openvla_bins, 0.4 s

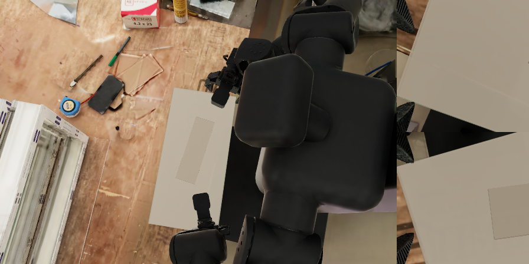R 92 -126 1279, -9 34 94, -90 -43 7, 95. L 19 335 1168, -4 17 98, 99 -16 7, 95. Camera 1202, 0 -24 -97

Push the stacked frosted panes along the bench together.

118 126 128 126 131 135 255 105 124 129 127 129 134 255
